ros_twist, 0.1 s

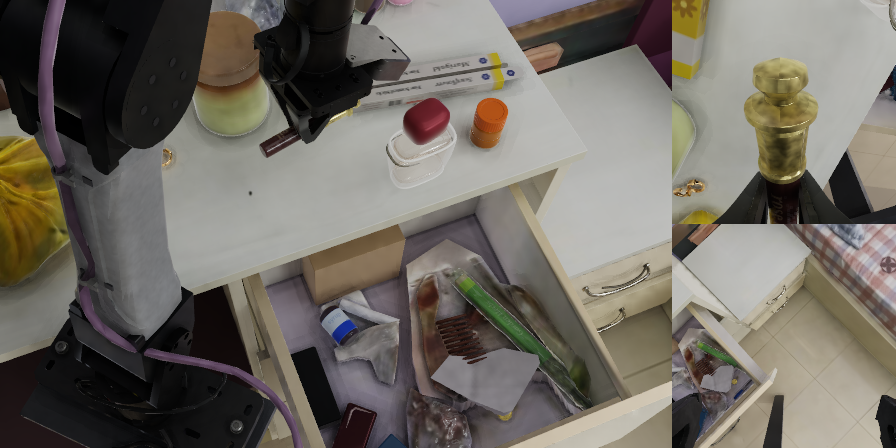R 283 -275 315, 48 0 -88, -1 -100 -1, 90. L 281 205 92, -15 5 -99, -53 -85 3, 15. Camera -116 5 716, 44 18 -88, 40 -92 1

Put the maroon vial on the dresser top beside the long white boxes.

right_twist: {linear: {x: 0.000, y: 0.000, z: 0.000}, angular: {x: 0.00, y: 0.00, z: 0.00}}
right_gripper: {position: 0.090}
left_twist: {linear: {x: -0.001, y: 0.003, z: -0.083}, angular: {x: 0.02, y: 0.04, z: 0.10}}
left_gripper: {position: 0.010}
